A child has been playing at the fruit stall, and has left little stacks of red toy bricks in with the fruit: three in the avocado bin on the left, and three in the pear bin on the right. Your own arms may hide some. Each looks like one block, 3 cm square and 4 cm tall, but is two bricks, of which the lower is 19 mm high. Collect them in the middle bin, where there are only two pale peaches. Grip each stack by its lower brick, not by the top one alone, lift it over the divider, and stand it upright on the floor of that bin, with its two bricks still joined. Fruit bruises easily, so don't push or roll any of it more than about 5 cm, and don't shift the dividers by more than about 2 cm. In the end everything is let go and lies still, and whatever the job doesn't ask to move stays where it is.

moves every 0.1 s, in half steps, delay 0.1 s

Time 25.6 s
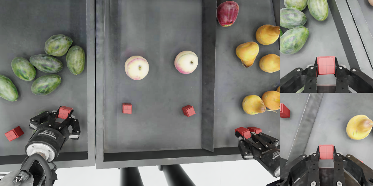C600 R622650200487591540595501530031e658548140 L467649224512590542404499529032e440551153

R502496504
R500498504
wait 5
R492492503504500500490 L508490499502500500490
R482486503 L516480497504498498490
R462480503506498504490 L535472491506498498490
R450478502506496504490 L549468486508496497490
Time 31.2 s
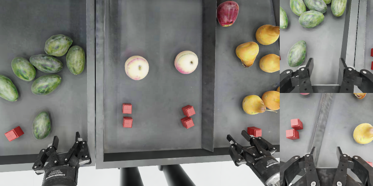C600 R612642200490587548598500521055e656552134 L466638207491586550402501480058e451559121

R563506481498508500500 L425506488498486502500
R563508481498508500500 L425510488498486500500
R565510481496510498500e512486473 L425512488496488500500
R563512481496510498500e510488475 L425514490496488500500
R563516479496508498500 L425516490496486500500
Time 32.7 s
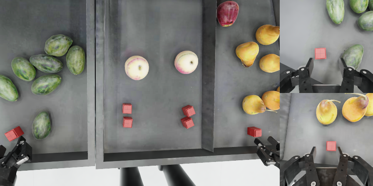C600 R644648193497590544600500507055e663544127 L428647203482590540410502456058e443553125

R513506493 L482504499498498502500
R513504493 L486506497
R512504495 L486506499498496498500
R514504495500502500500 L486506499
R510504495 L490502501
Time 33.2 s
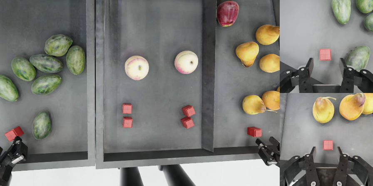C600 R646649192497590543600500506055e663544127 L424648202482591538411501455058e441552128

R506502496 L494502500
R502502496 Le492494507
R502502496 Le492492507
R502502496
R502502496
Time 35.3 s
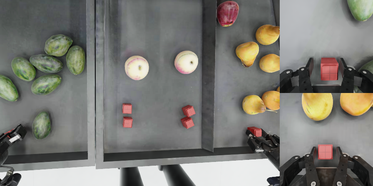C600 R647664196499591542600500504043e654555134 L422664207494598518413503451047e445557155

R494498506500500500475 L500500500500502502473
R496498504500500500488 L500498502500502500489
R496498504500500500488 L502500498500500498489
R496498504500498500488 L500500498500500500489
R496488504 L500488500504500504490
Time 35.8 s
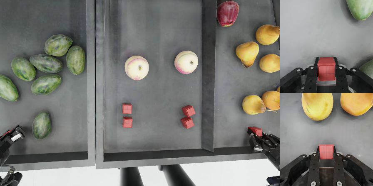C600 R647664197499591542600499504031e655554134 L421664207493598518413503451032e444556153

R496478502 L500476500508500505490
R502456500 L500456496515500513490
R504440498 L500440494521500518490
R504442496 L505442490521500514490
R502450496 L503450488517500513490
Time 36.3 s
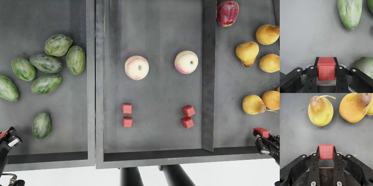C600 R646652197498590543600500505031e659549132 L421652208481592533413500451032e440553141

R502472496 L503474492509500507490e488480473
R504492496 L504494494e492490495
R502502494
R502502496
R502502496
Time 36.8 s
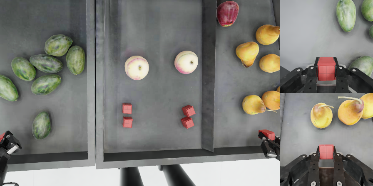C600 R646649197498591543600500505031e661546130 L421648207478590536413499451032e438549135

R502500496
R502500498
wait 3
R494498500 L512494499500504500490
R486496499 L524490498502506502490
R466490501504498502490 L544484497504510502490
R452488502506496502490 L560480495506512502490
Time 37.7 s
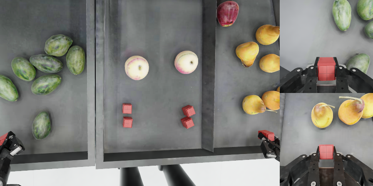C600 R644648197499590543600499505031e661546130 L426646207479590539411499454032e437549133

R444488500504496502490 L566480495506514502490
R444486500504496502490 L565482491504514502490
R442488500504496502490 L567484491504514502490
R442490498502496502490 L572486492504514500490
R440492497502494502490 L572490492504514500490
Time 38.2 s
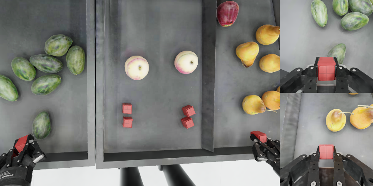C600 R631645197497589546600499507031e659549128 L442641205482587545406498466032e438548128

R442492498502494502490 L572490494504514500490
R440494497 L572494492502514500490e521518480
R440494499502496502490e477528492 L572494494502514500490e525522480
R440494501502494502490e473530490 L574496494502514498490
R442496500 L574498494502514498490
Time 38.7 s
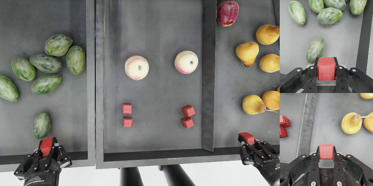C600 R617643197495588548599499511031e655554128 L460639204487586550402498479032e442551125

R442494502502496502490 L572500494500514498490
R440496501502494502490 L574498498500514498490
R442498498 L574498498500516498490e539532483
R440496503502494502490 L574500498502516498490e544534478
R438496505502494502490e462530499 L572500494502512496490
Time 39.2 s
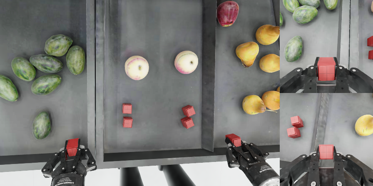C600 R604643197493587548599500514031e648560129 L477639202495586551400498493032e447557123

R440496505e458532495 L574500494500514498490
R442502500500498502490 L574498498500514500490
R444504500500496500490 L574498498500514498490e544530493
R444510500498494500490 L574500498500514498490e547530490
R442512502 L574504496500512496490
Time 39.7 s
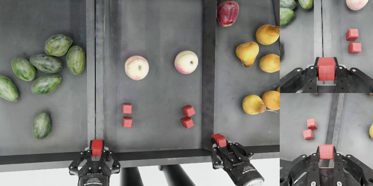C600 R590643197491588547598500518031e639567129 L495639200501586551400498506032e456563123

R448520504498496500490 L572512496496514498490
R450526502498496500490 L568518497494514500490
R458532501498496498490 L564526499490512501490e548530520
R460536505498496500490 L558536500486512503490e552530528
R470542504496496500490 L548548500482508501490
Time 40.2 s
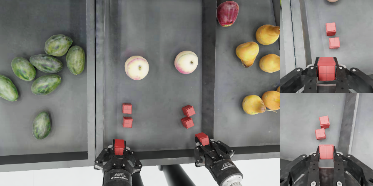C600 R579651197491589545598500521031e629571132 L511645198506590543402498518032e465569128

R476542506e463510513 L538556501478508504490
R484538505498498498490e467508509 L528558502478504504490
R488536503 L521554506478502504490
R494530504498500498490 L510548505482502503490e511508567
R494522506 L503536512488502505490
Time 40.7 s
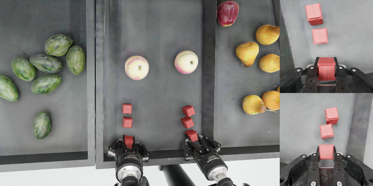C600 R576661197491591542598500521031e622573135 L517659197505597524402499522032e473574139

R494512506 L500526506490500505490
R496506504 L506516504494500500490
R496502506500500500518 L504508504498502500519e490496529
R496500506500500500518 L504502502500500500519e486494527
R494496506500498502513 L496498506500502502514
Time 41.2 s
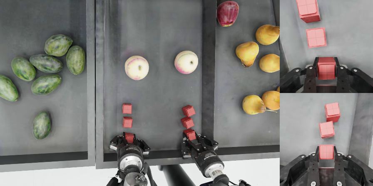C600 R576664197492591541598499521045e620573136 L517663198503598519402499522047e474574146

R496494506 L498496504
R498484506 L500486504506500500500
R498474506504500500500 L500476504510500497500
R500456506 L500458498518500497500
R500442498504500502500 L496442500526500496500
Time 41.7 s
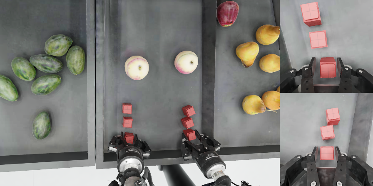C600 R575659197491591542598499522047e623573135 L517658199504596527403497523049e470573144

R504434498508498503500 L495438488523500492500
R509436491508496503500 L489438487523502492500
R517438487508494503500 L483440483522504494500
R521438482510492503500 L478442480520506494500
R528444478512490503500 L470446476518508495500
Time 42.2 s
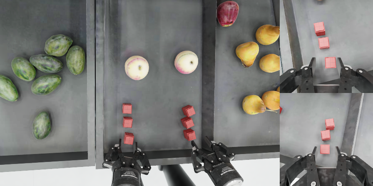C600 R579642195487587548597500526047e632570128 L514641197511588547403499524049e460567130

R532448473512488503500 L464450471516510495500e453452439
R526460474508490503500e543474455 L466460473512510497500e467456440
R520468478508492503500e531476455 L470470472506504498500
R513484485 L485484485
R506496494 L494496496
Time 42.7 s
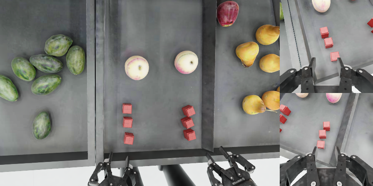C600 R585633190481582554594500533047e642565120 L507632191517582554405499530049e451558120

hold
hold
R498498502
hold
hold
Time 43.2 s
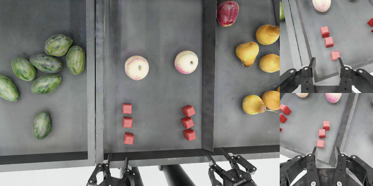C600 R585633190481582554594500533047e643564119 L507632191517582554405499530049e450558119

hold
hold
hold
hold
hold
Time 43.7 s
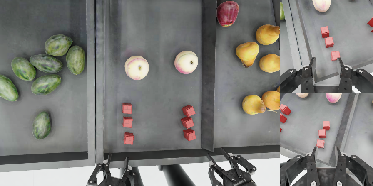C600 R585633190481582554594500533047e643564119 L507632191517582554405499530049e450558119

hold
hold
hold
hold
hold
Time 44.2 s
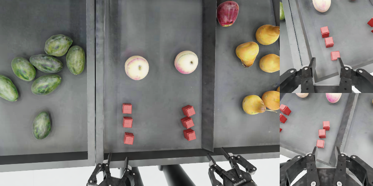C600 R585633190481582554594500533047e643564119 L507632191517582554405500530049e450558119

done
